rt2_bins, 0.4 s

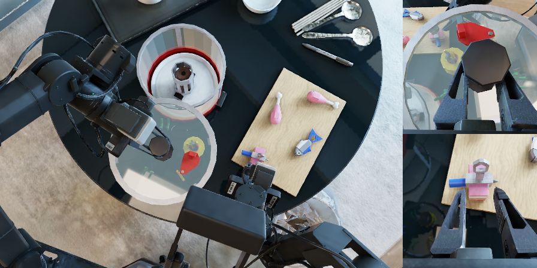R 337 -85 90, 77 1 -63, 1 -100 -1, 28. L 292 118 293, -19 -80 -57, -98 22 1, 26. Camera 239 19 960, 15 6 -99, 34 -94 0

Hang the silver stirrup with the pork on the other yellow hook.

0 140 128 117 125 131 131 182 128 128 128 128 128 128 255
